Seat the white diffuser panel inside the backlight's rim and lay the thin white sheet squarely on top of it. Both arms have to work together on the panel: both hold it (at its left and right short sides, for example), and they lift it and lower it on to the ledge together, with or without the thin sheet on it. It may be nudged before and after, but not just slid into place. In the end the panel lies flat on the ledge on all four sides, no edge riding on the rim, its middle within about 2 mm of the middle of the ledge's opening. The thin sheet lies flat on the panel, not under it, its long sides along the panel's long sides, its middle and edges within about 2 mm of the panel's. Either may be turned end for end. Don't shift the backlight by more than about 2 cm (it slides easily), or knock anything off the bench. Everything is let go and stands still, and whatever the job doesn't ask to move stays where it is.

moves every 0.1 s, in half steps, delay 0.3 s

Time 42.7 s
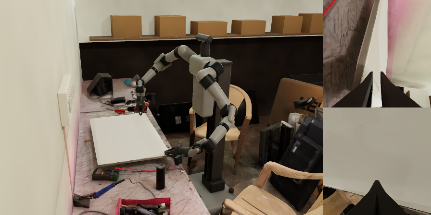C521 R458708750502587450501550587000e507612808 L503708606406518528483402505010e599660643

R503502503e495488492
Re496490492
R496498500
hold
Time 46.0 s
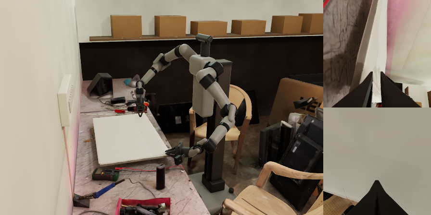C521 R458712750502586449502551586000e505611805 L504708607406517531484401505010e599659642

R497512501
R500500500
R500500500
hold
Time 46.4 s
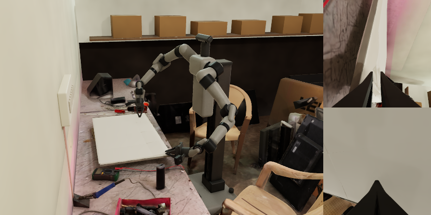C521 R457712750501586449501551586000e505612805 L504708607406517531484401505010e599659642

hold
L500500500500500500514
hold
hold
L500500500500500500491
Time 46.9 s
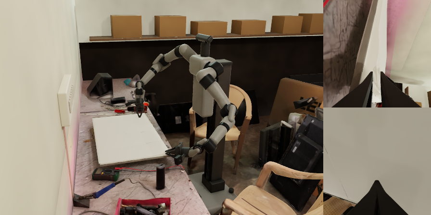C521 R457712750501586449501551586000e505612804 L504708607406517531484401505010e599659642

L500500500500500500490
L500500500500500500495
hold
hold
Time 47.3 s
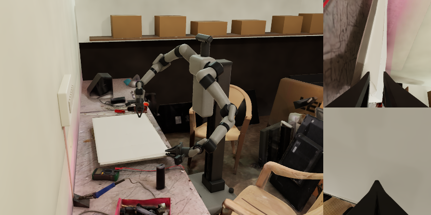C521 R457712750501586449501551586000e505612804 L504708607406517531484401505018e599659642

hold
L508500479
L515500459
L521494444
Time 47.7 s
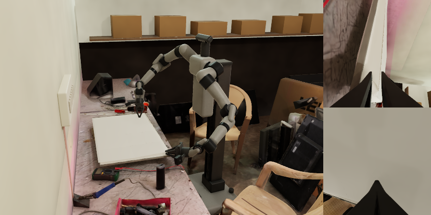C521 R456712750501586449501551586000e505612804 L504708607406517531484401505012e598658641

L518488445
L507472475492508493500
L496456500487516484500
L486456516483520483500
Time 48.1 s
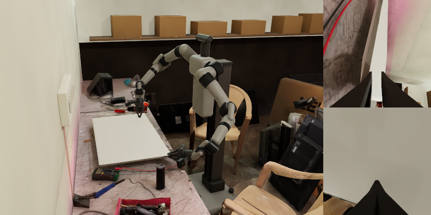C521 R457712749501586449501551586000e505612804 L508709599406517531483401504012e596654637

L489472519480522478500
L484482526481522476500
L479484528480522478500
L471482532482522480500
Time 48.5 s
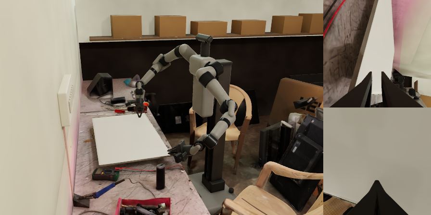C521 R457712749501586449501551586000e505612804 L508703599412528538476404514012e596650633

L471488538482522479500e480472480
L470494542480524478488e476468478
L467494537479524477488
L462492535480522480500
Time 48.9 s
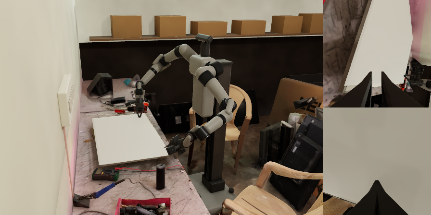C521 R457712749501586449501551586000e505612804 L504701607427550547462413532012e593647631

L459494540482522480500
L459500547482522480500e448462485
L458502544482522480500e442456485
L460502528479520482500
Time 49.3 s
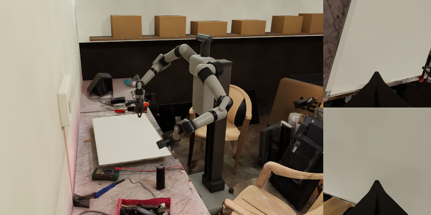C521 R457712749501586449501551586000e505612804 L499702615446568549454427551000e586641627

L457498523479520482500
L471500526489514490500e451472501
L473506526496506499500e473474498
L480510508
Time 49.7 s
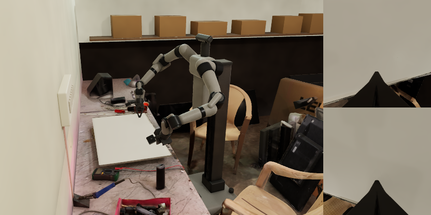C521 R457712749501586449501551586000e505612804 L493704623463579548453439564000e576636625

L479510511
L480510520
L486512516e481478499
L488510508e480468497
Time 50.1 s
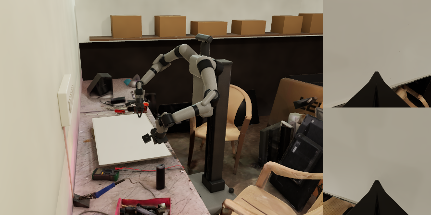C521 R457712749501586449501551586000e505612804 L489706629471584547455445570000e569632626

L486498503497500501500
L481492495
L485500505
L488506508e484482503
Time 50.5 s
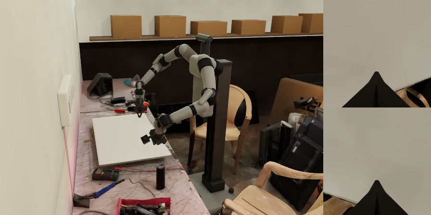C521 R457712749501586449501551586000e505612804 L487709633473584547455446571000e566631627

L490508509e482478502
L489496502
L482488496
L491494501
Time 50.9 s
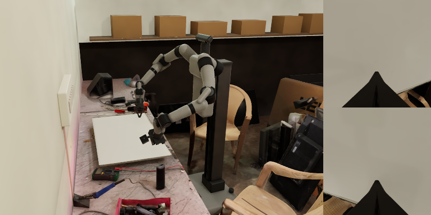C521 R457712749501586449501551586000e505612804 L487711634474585546454447572000e564628627

L492498504
L493498502
L493498502
L495498502
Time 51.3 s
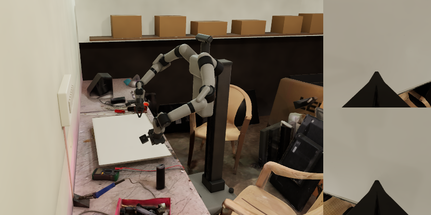C521 R457712749501586449501551586000e505612804 L486710633473585545455447572000e563627627

L495498502
L495498502
L497498501
hold
hold
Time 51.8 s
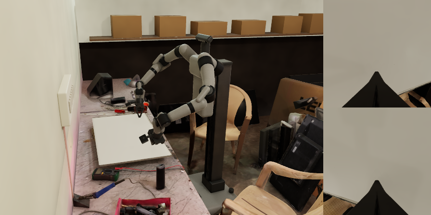C521 R457712749501586449501551586000e505612804 L485710633473585545455447572000e563627627

hold
L498504499
L500508500
L500508500
L503512499e489490502
L503514499e488488504
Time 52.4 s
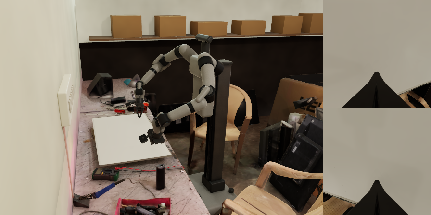C521 R457712749501586449501551586000e505612804 L484710634472584546455446571000e563627627

L504510500
L496504500
L499510502
L502512501
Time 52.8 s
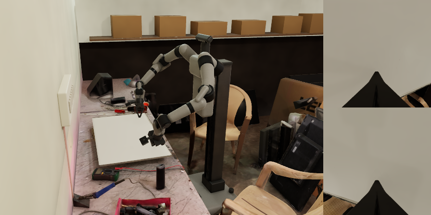C521 R457712749501586449501551586000e505612804 L485712634472584546454446571000e562626627

L503512499
L500500500
L500500500500500500500
hold
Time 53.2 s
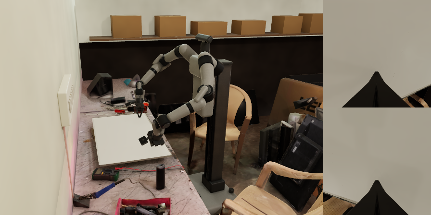C521 R457712749501586449501551586000e505612804 L484713634471584546455446571000e561626627

L503504499
R502504501 L503504499
R504506501 L504506500
R504506501 L504504501
R502504501 L504504501
R511504504 L514506503
R521506506 L526510505
R532506505 L536510507
R533508510 L537512505
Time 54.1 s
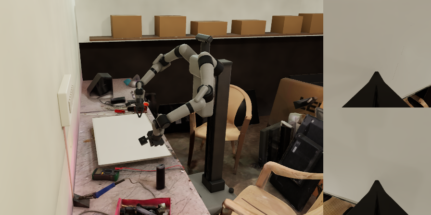C521 R457712749501586449501551586000e505612805 L484713634470584546455445571000e561626627

R526508510 L529510502e511482493
R517508506 L520510499e501484496
R513508505 L513508500
R508508512 L509506505
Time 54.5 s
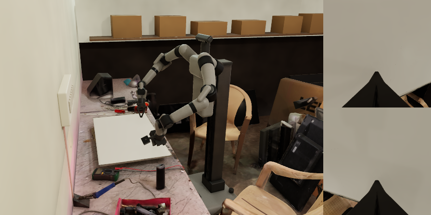C521 R460712750500586449500551586000e506610806 L487713635469583546456444570000e565625626

R506506517 L507506511
R505504517 L505506515
R503506516 L507508509
R499506519 L509508510
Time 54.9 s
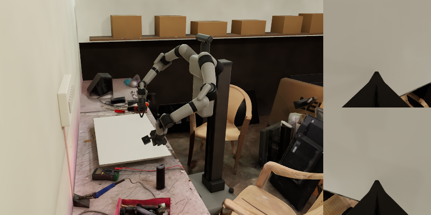C521 R460712750500586449500552586000e507610807 L488713636469583546456444570000e565623625

R499504521 L506508513e493488502
R498504523 L505508515e490486503
R497504525 L502504518
R499504521 L503506514
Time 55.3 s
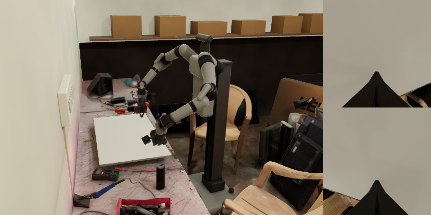C521 R461712751500585448500552585000e507610807 L488713636469584546455445571000e565623625

R500504517 L505506510
R501504513 L506506507
R500504513 L505506504
R500504511 L507506505
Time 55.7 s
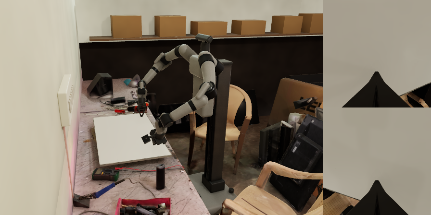C521 R460712752501585448500552585000e507610807 L487713638470584546455445571000e564621626

R500504506 L507506505
R500502506 L505506504
R500502504 L505506504
R500502504 L504504506
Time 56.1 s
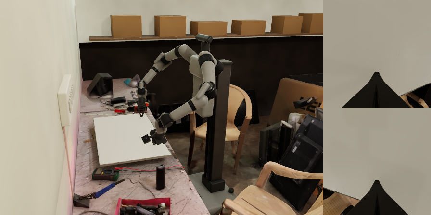C521 R460712753501585448500552585000e507610807 L487713638470584546455445571000e564622626

R500502504 L505504504
L505504504
L504504501
L504504501
L504504501
R499498497 L502500501
R498494495 L498496499
R496492492 L497494497
R495490490 L494492498
R496478488 L494478498
R497466486 L496466494e497466497
R513446511496498499540 L524448469497500501540e520442486
R525424524494498500540 L544428439497498503540
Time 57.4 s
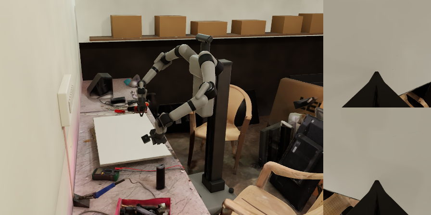C521 R460712754500586449501551586000e508609808 L487713639471584546455445570000e564620625

R528440540495500502536 L554444422497494503535
R528466540495500502515 L555470433497496503515
R527480531 L554484452
R521486512 L537488469
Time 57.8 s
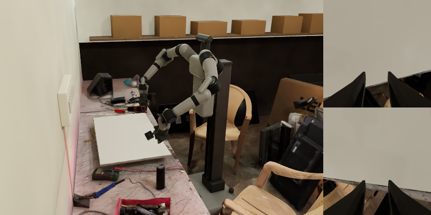C521 R464705762501587451502549587035e511602812 L494704634471584546455446571035e568613623

R507486492 L528490470
R503488475494496500500 L528490472
R500490472494496500500 L528492472
R500490472494496500500 L522490474
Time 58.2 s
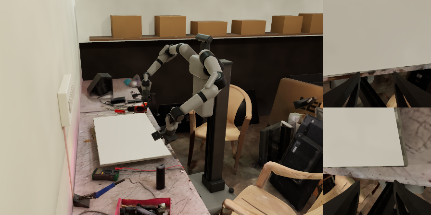C521 R468702771500587451502549587044e516595815 L503702626470584545454446571044e575607622

R499490474494498500500 L516492480
R498490476494498500500 L513492483
R501492481 L509492486
R500496487 L507490486
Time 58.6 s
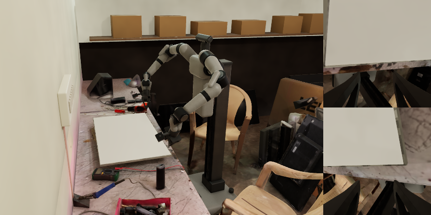C521 R468702771500587451502549587044e517595815 L508702622470584545454446571044e578605621

R500498489 L507490488
R500498494 L507492488
L507492488
L504492489
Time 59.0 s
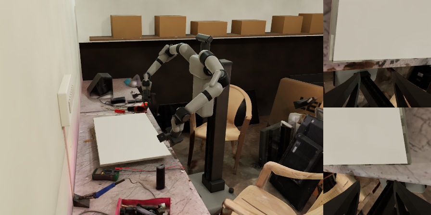C521 R469701770501587450502550587044e517595815 L510701621470584545454446571044e579604621

L502492490
L498492493
L498492493
L498492493
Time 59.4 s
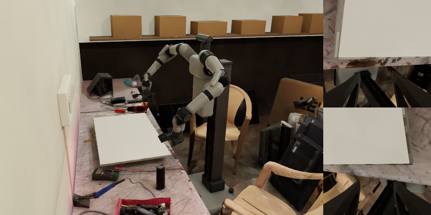C521 R469701770501586450501550586044e516595815 L512701619470584545454446571044e580603621

L496492492
L498494495
L497494497
L497496497
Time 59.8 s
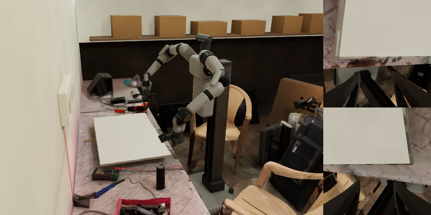C521 R469701769501586450502550586044e516595815 L512701619470584545454446571044e580603621

L496496499
L496498499
L499500502
hold
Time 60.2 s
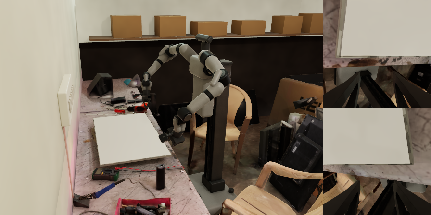C521 R469701769502586450502550586044e516595815 L512701619470584545454446571044e580603621

L482502508501500498460
L465502515501500498460
L451506522500502500471
L452506521500502500491
L454506519
L454506519
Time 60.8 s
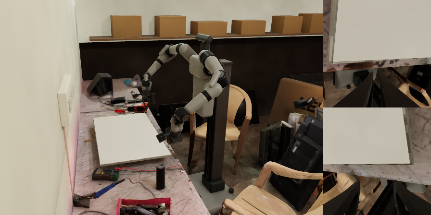C521 R469701769502586450502550586044e516595815 L508701621471584546455445571004e577605621

L454510519
L454512519
L472508513
L476508513
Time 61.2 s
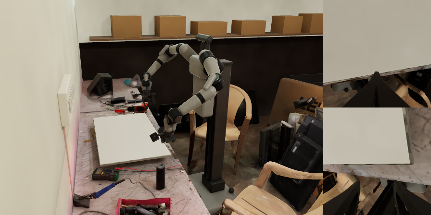C521 R469701769502586450502550586044e516595815 L499703625471584547455445571000e571610622

L478512509
L476514506
L486510510
L492512504
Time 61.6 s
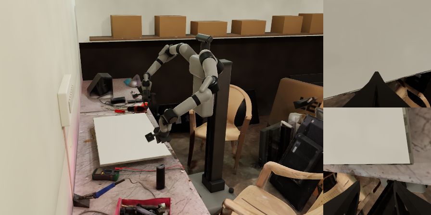C521 R469701769502586450502550586044e516595815 L493704628471584547455445571000e567613623

L496514500497502497500
L496516500
L494514504
L497514503
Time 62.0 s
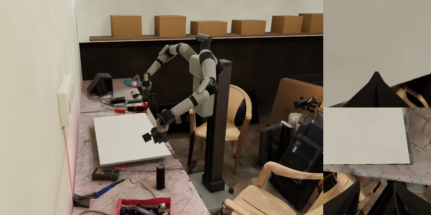C521 R469701769502586450502550586044e516595815 L489706629471583547456445570000e564615625

L497514503
L497514503
L497510501
L499506502
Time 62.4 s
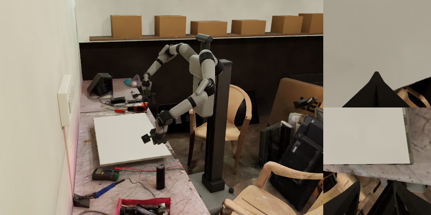C521 R469701769502586450502550586044e516595815 L488708629472584546456446571000e562617625

hold
hold
hold
L500506500
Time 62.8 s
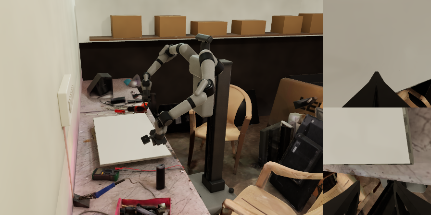C521 R469701769502586450502550586044e516595815 L488709629472584546456446572000e561618626

L500512500
L500510500
L499510502
L498510499
L498508499
L500510500
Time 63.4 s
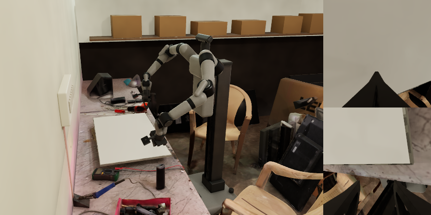C521 R469701769502586450502550586044e516595815 L488711630472584546455446572000e561619626

L497510501
L499510502
L499510502
L500500500
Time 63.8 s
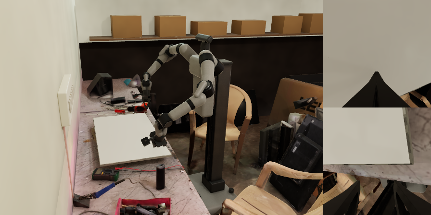C521 R469701769502586450502550586044e516595815 L488712629473584546455446572000e560620627

hold
hold
hold
L501504498
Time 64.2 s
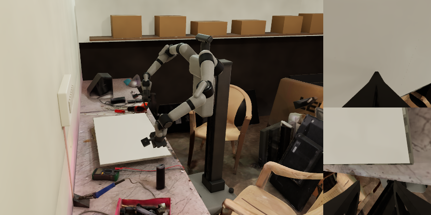C521 R469701769502586450502550586044e516595815 L488713629472584546455446572000e560620627

L503504499
L502504501
L502504501
L508504503
L513506505
L512508502
L516508502
L518508503
L522510504
L518510504
L514510503
